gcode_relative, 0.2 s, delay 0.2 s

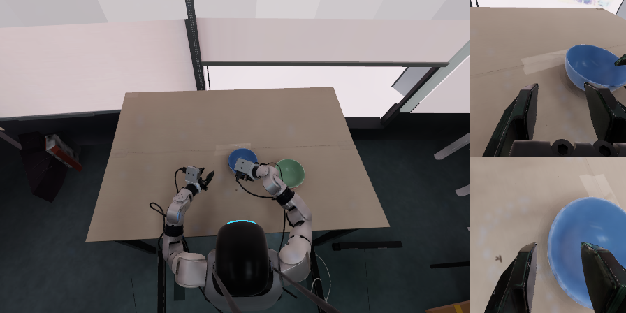R 377 -16 90, 40 56 -72, 91 -35 23, 34. L 368 118 117, 81 -51 -30, -47 -86 19, 40. Camera -31 33 975, 47 -3 -88, -4 -100 1

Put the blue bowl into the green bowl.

T1 G91 G1 X1.6 Y2.6 Z-6.7 A0.0 B0.0 C0.0 S32.9
T2 G91 G1 X0.0 Y0.0 Z0.0 A0.0 B0.0 C0.0 S41.2
